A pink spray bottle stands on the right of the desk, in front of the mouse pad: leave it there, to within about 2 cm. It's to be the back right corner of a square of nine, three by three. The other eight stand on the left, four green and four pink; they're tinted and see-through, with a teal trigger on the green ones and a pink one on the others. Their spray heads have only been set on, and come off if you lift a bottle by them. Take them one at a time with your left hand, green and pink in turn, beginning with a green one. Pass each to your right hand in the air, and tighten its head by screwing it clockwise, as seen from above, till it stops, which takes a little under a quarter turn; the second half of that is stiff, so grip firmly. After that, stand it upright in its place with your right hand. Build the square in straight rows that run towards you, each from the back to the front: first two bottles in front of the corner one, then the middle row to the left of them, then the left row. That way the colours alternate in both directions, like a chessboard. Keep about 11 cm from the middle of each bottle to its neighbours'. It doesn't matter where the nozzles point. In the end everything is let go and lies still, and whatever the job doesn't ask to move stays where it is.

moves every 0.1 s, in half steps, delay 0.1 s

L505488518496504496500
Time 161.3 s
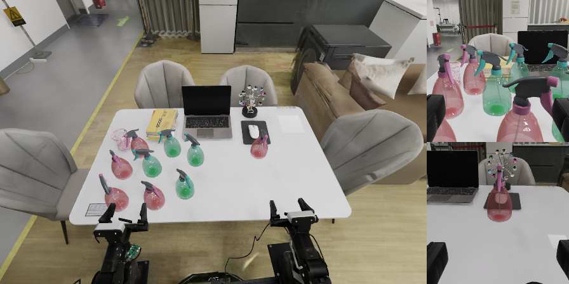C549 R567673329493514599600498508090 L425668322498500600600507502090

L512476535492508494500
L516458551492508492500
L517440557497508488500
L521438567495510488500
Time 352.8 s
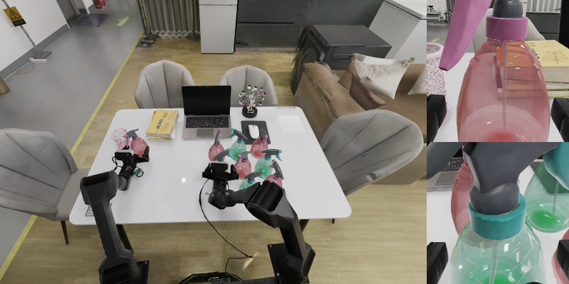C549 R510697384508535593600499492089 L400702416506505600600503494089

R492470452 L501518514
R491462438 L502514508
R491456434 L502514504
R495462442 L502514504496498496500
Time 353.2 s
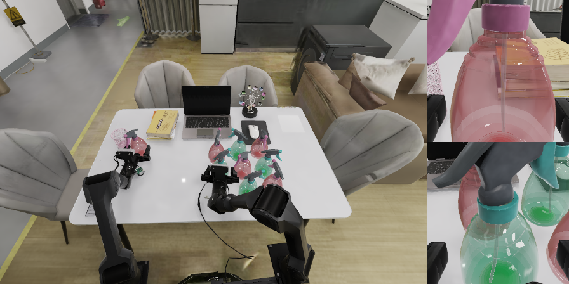C549 R509692375507535593600501492089 L400703418506505600600504494089

R496470452 L502512502
R499482470 L502510502
R501490486 L502508502
R498496494 L502506502498498498475
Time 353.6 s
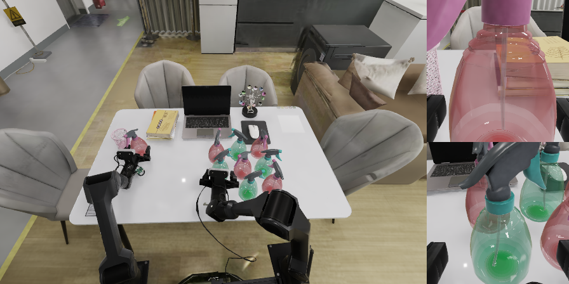C549 R508688369507535593600501492089 L400704418505507600600503495089

R498498496 L500504500500498498475
R498498496 L500500500500500500483
R498498498 L500500500500500500484
R498498498 L500500500500500500484
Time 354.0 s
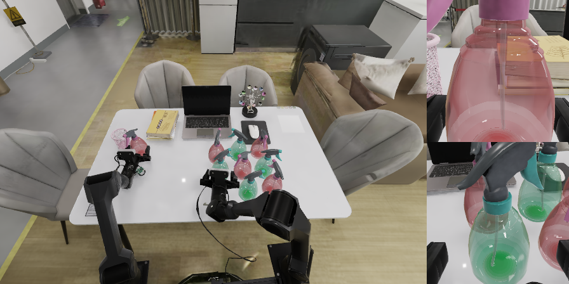C549 R509688369508535593600501491089 L400704418504507600600502495082

hold
L500482500
L500464498
R486486495496490498500 L520446493500504500490
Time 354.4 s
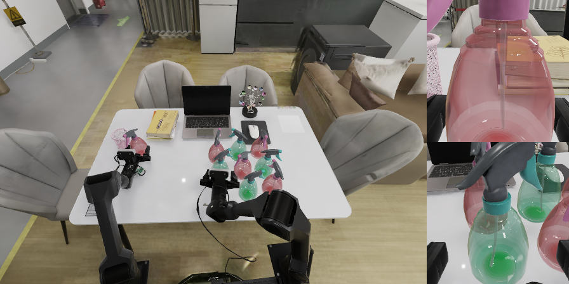C549 R509688369508534594600500491089 L400704418504508600600502496082

R476472491494480496500 L541428486500510500490
R468466489492474496500 L555424480502514500490
R468468489490472496500 L569436475500518500490
R470468491490470496500 L577450470500520500490
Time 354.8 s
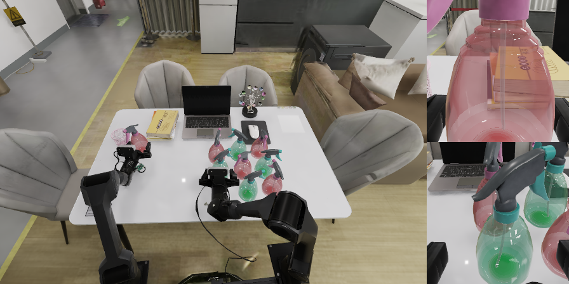C549 R506683368499537593600498501089 L406693417509507599600501491082

R472468493490468496500 L584460466500522500490
R476470495490468498500 L586464464500522500490
R482472499492468498500 L586466462500522500490
R482472499492468498500 L584464462500522500490
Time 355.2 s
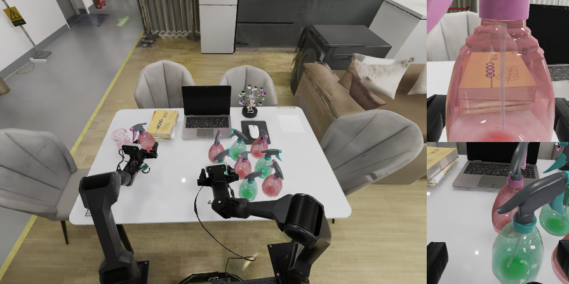C549 R503676367486540590598497517089 L419688412520508598598500480082

R484472497492468500500 L584466460500522500490
R486472495492466500500 L584468458500522500490
R486474495494466500500 L584472458500522500490
R486474493494466502500 L582474456500522500490
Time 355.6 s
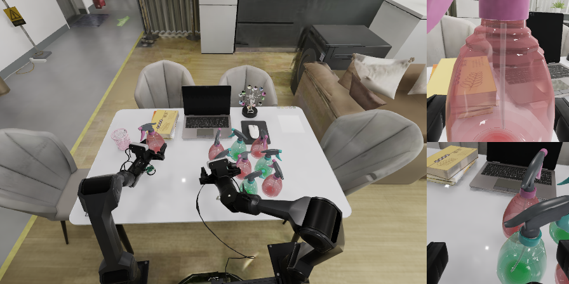C549 R502671367473542586595496532089 L433682406532508594595501468082

R486474491494466502500 L580476456500522498490
R486474489494466504500 L580478454500520498490
R487474485494466504500 L580478452498520498490
R487476483494466506500 L580478452498522498490
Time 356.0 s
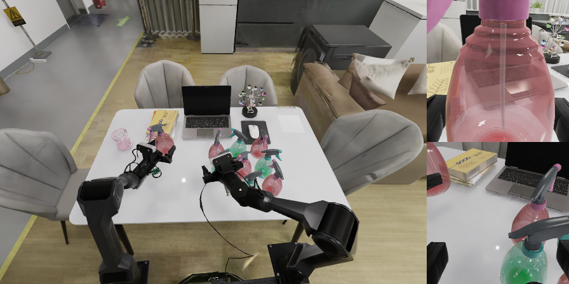C549 R502665366460542581589496546089 L446677399542508590591500458082

R487476483492466506500 L578480452498522498490
R489476481492466506500 L576486449498522500490
R489476477492468506500 L576488449498520500490
R487472477492468508500 L574490449496520500490
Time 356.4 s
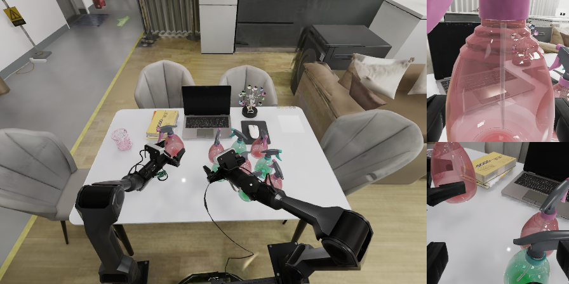C549 R503661364447542574580496559089 L459672392553506584584500446082

R489470475492468510500 L572490447496520500490
R489466475494468510500 L570490447496520500490
R487460475493470514500 L571490445496520500490
R485454475493470516500 L569490443496520500490
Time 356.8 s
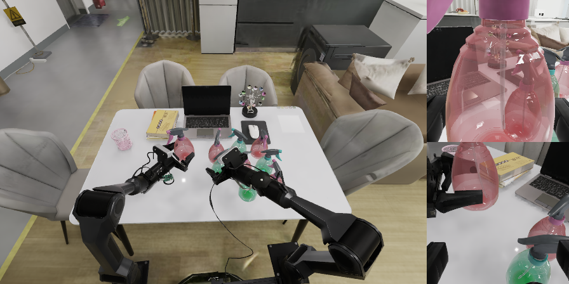C549 R504657362438543566571495570089 L471667384563505577577500437082

R483454473493468516500 L565490443494520500490
R483454469493466514500 L563492441494520500490
R484454465493466514500 L561492439494520500490
R486452463493466516500 L557492437496520500490
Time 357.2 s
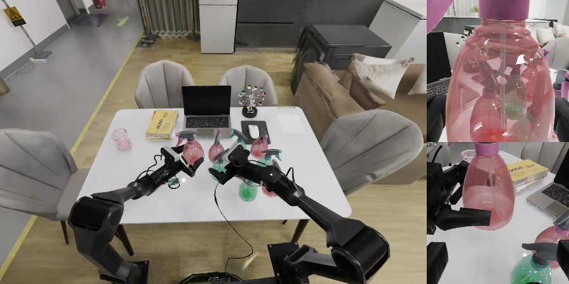C549 R506652359430542558561495579089 L482662375572504569569500428082

R488452465493468516500 L551494440496518500490
R483458471493474516500 L534502458494512502490
R483462473493476516500 L526506465494510502490
R483464473491478518500 L521508469492508502490
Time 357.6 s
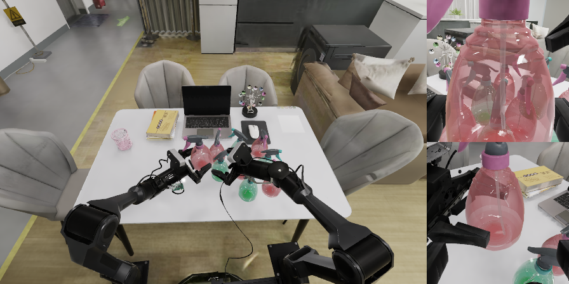C549 R507649356424542551553493585089 L489658366578503562562501422082

R483462475491478518500 L519510469494508502490
R481464475491480518500 L517512473494506502490
R481464477491482518500 L513514479494504502490
R481466479489484520500 L509516484492502502490
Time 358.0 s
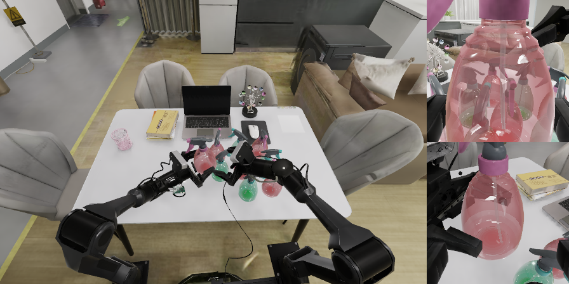C549 R508647355422541547548491587089 L492656361581502558558501418082

R481466481489484520500 L509518488492502502490
R481466481489484520500 L506520490492502502490
R481466481489484520500 L509520488492502504490
R479466481489486520500 L507520488492502504490
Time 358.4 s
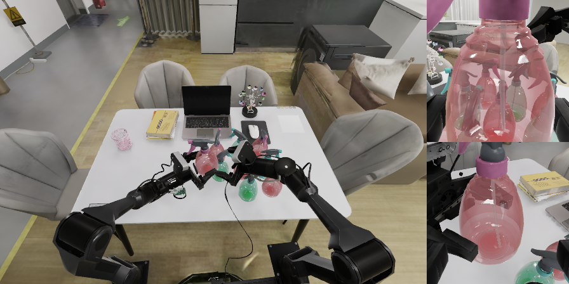C549 R508646354420541544545491589089 L494655359583502556556501417082

R479468483489488520500 L504520494492500502490
R479470485489488520500 L500524500492500502490
R479472487489490520500 L500526504492498502490
R479472487489490520500 L498524504492498502490
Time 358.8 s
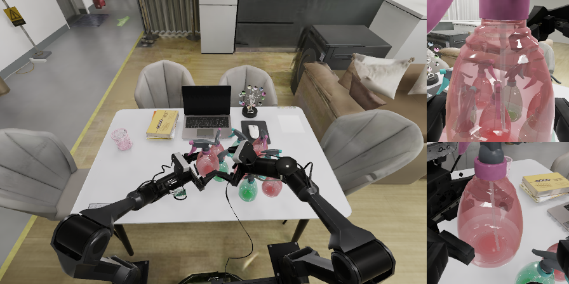C549 R509645353420542543543491590089 L495654357584502555555501416082

R477472487489490520500 L498524504492498502490
R478476489489492520500 L498524506492498502490
R482482493489494516500 L498522506494498502490
R488490495491496512500 L500518506
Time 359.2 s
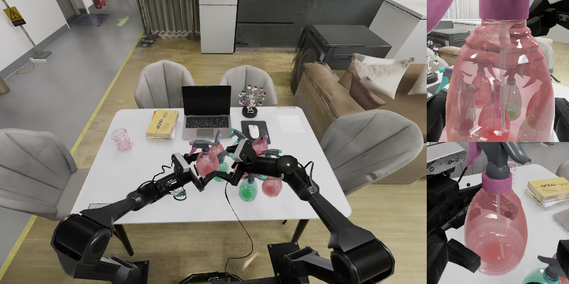C549 R506643352416538539540495591089 L495655357584503555555501416082

R494494498494498508500 L500516504
R496496498496500506500 L498508504
R498498500 L498504504
hold
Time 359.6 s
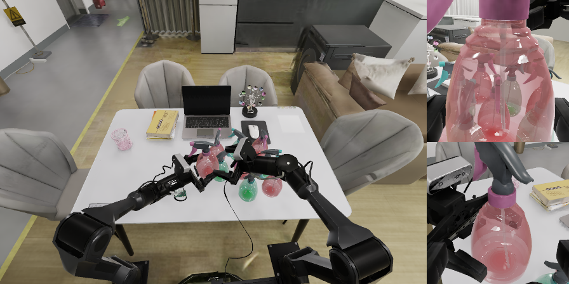C549 R506642352415536538540499592089 L495657357583505555555499417082

hold
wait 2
R475512513498500496500
R451522526496500494500
R449520528498502494500
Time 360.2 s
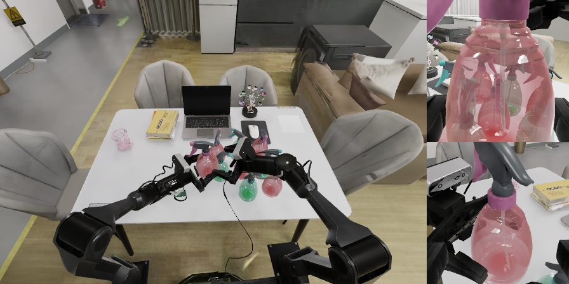C549 R502643353414537536539501592089 L495657358583505555555499417082

R451522530
R451520526
R459516522
R467508517
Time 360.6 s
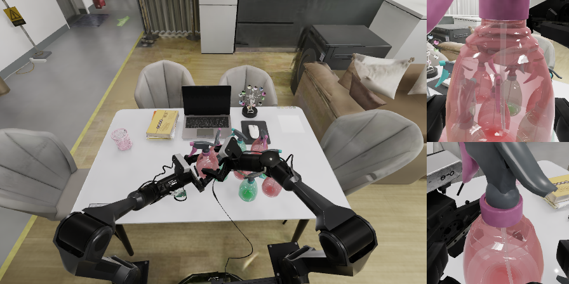C549 R494649358416540536540502592089 L495657358583505555555499417082

R480498509506500500500
R488492503506500500500
R494488502508498498500
R496488500508498498500
